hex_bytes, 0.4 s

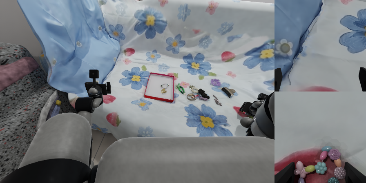R 738 591 392, 42 75 51, 77 1 -64, 56. L -216 436 477, -2 37 93, 100 0 2, 89. Base. Camera 617, 0 72 69, 100 -1 0

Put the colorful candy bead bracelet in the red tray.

8457F57BF7F17F77F3D4D800800800800800800038800800800
